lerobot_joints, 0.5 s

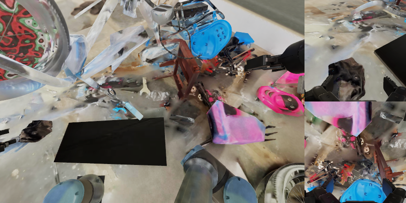R joints 44 -128 110 -96 -70 -40, 373 -368 427, 50 -2 -86, 2 100 -1, 88. L joints 153 -76 114 -113 -135 -77, 252 683 105, 54 -50 -67, -57 -81 14, 88. Camera 80 -11 759, 47 -1 -88, -2 -100 0
{"right_j1.pos": 43.6, "right_j2.pos": -127.7, "right_j3.pos": 110.4, "right_j4.pos": -96.0, "right_j5.pos": -69.8, "right_j6.pos": -40.5, "right_grip.pos": 100, "left_j1.pos": 153.5, "left_j2.pos": -75.7, "left_j3.pos": 114.4, "left_j4.pos": -112.6, "left_j5.pos": -135.3, "left_j6.pos": -77.4, "left_grip.pos": 100}

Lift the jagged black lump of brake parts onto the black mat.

{"right_j1.pos": 43.6, "right_j2.pos": -127.7, "right_j3.pos": 110.4, "right_j4.pos": -96.0, "right_j5.pos": -69.8, "right_j6.pos": -40.5, "right_grip.pos": 100, "left_j1.pos": 155.8, "left_j2.pos": -72.1, "left_j3.pos": 112.5, "left_j4.pos": -113.1, "left_j5.pos": -137.6, "left_j6.pos": -78.3, "left_grip.pos": 100}
